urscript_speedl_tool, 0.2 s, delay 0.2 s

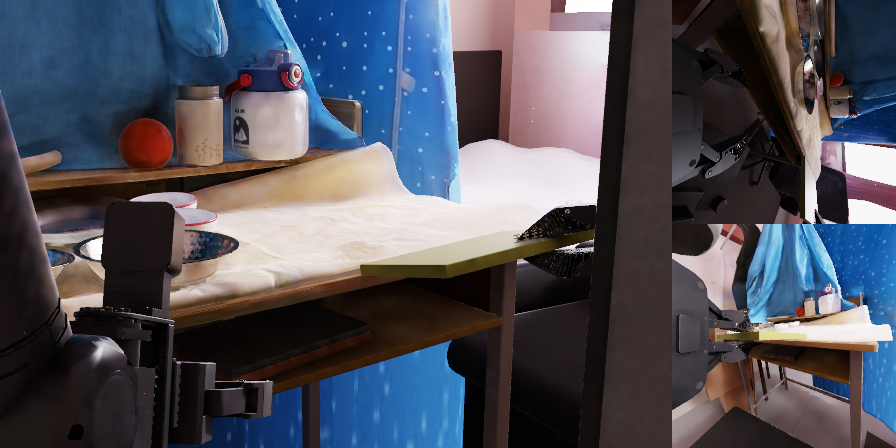R 193 210 800, -92 20 33, 15 97 -17, 12. L -116 306 667, 8 38 92, 100 0 -9, 80. Camera 363, 0 23 97, 100 0 0

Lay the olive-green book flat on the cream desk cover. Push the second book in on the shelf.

speedl(in_tool([0.040, -0.085, 0.004, -0.04, 0.01, 0.01]), a=5) # right
rq_move(255) # right
speedl(in_tool([-0.001, -0.001, -0.001, 0.00, 0.00, 0.00]), a=5) # left
rq_move(35) # left
